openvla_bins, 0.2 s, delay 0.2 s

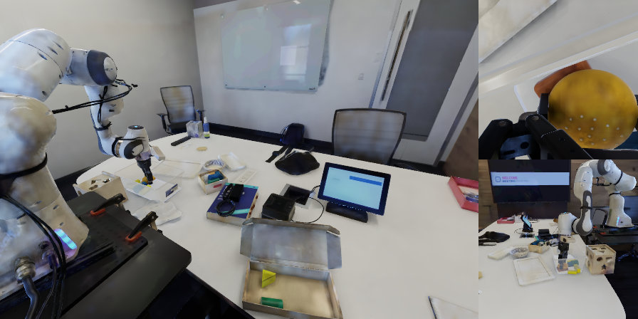R -536 121 1140, -8 81 58, 60 50 -62, 69. Camera 633, -2 -89 -46

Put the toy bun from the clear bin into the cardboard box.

131 104 109 128 128 128 83
